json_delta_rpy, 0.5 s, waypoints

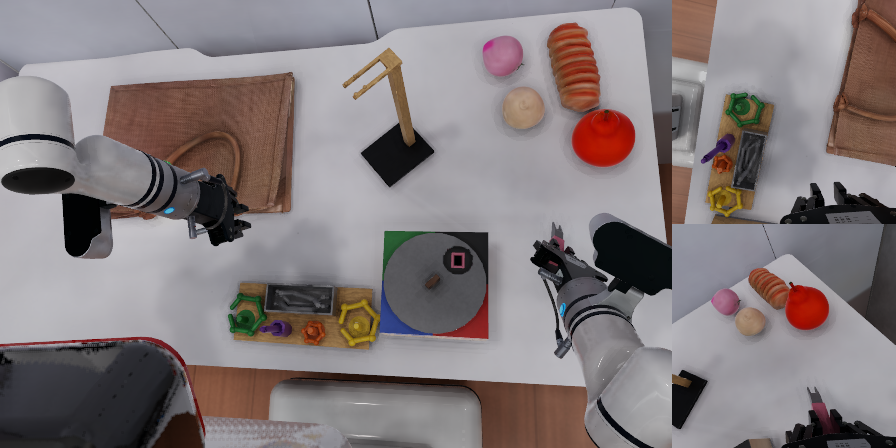R 287 -336 96, 57 1 -82, -41 -86 -29, 15. L 318 87 182, 7 -12 -99, 97 23 4, 17. Camera 134 -204 831, 25 23 -94, 5 -97 -22

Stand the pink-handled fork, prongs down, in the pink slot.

{"right": {"position": {"x": 5.8, "y": 43.0, "z": 41.5}, "rotation": {"roll": 12.5, "pitch": 22.0, "yaw": -20.0}, "grip": 0.00}, "left": {"rotation": {"roll": 0.0, "pitch": -0.1, "yaw": 0.0}}}
